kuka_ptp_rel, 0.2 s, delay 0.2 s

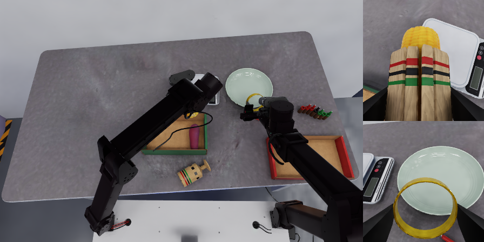R joints 7 77 37 9 -1 7, 390 -257 132, 83 12 -54, 7 -99 -12, 67. L joints -48 128 127 -69 -36 -60, 414 4 173, 59 18 -79, 31 -95 2, 58. Camera 0 -14 878, 41 4 -91, -2 -100 -5

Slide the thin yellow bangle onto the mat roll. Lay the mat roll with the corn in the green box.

R: PTP_REL {A1 4.44, A2 -0.47, A3 -4.32, A4 8.72, A5 3.52, A6 -0.10}
R: GRIP(56.0)
L: PTP_REL {A1 0.00, A2 -0.07, A3 -0.11, A4 0.08, A5 -0.06, A6 -0.03}
L: GRIP(45.3)
